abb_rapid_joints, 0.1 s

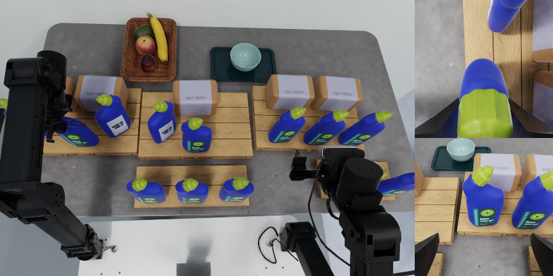R joints 2 38 66 -65 2 2, 198 -304 297, 79 -1 -61, -1 -100 0, 87. L joints 3 103 108 -91 -16 -84, 334 366 213, 3 29 -96, 100 -3 3, 36. Camera -7 8 932, 37 -7 -93, -4 -100 6
T_ROB_R: MoveAbsJ [1.7,37.8,65.9,-64.5,1.8,1.5], vmax, fine, tool0;
T_ROB_R: g_MoveTo 87.4;
T_ROB_L: MoveAbsJ [3.0,103.3,108.4,-90.6,-15.9,-84.0], vmax, fine, tool0;
T_ROB_L: g_MoveTo 35.6;

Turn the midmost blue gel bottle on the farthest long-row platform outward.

T_ROB_L: MoveAbsJ [2.9,103.5,108.0,-90.8,-21.0,-84.4], vmax, fine, tool0;
T_ROB_L: g_MoveTo 0.0;
